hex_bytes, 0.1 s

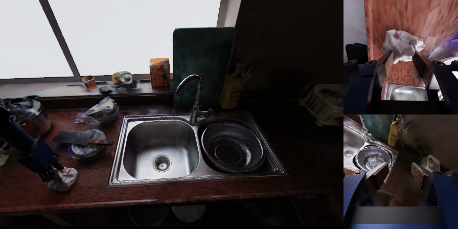R 504 303 305, -1 65 76, 88 -36 32, 47. L -447 602 311, 1 100 5, -27 -5 96, 39. Base. Camera 674, 0 68 73, 100 1 0

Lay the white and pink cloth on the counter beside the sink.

8008008008008008006048057FC810800800800FFF800800800
